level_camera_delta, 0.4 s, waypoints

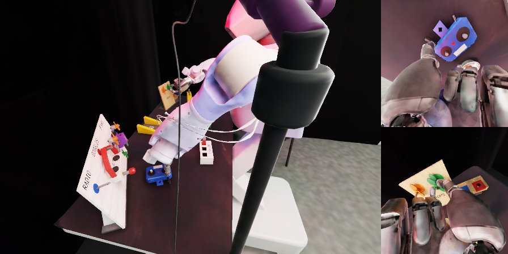R -145 444 1217, -93 12 36, 31 -31 90, 13, tips -47 -79 196, -45 -99 196, -28 -75 101, -8 -76 93, 11 -84 84. L -121 540 508, -33 94 -8, -25 -1 97, 90, tips -61 45 196, -62 152 196, -28 79 96, -7 80 91, 13 87 82. Camera 597, 0 55 83, 100 0 0

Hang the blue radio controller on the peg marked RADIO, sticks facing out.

R500500499499501500516t496507503i498495502m500500500 L500500500500500500502t500500500i500499500
